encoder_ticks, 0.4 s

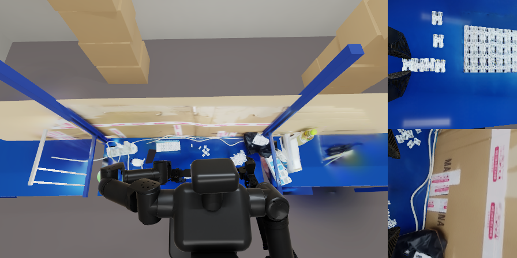R joints 59 -10 -2 -143 -6 25 3, 263 -221 183, 80 13 -59, 15 -99 -1, 95. L joints -35 58 -96 -125 17 48 -9, 159 125 16, 1 -34 -94, -100 -1 -1, 19. Camera 15 55 1390, 34 0 -94, -2 -100 -1
2717,1932,2021,424,1974,2330,2077,95,1650,2711,958,627,2247,2589,1944,19

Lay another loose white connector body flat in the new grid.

2717,1932,2021,424,1974,2330,2077,95,1641,2728,974,578,2270,2626,1943,34
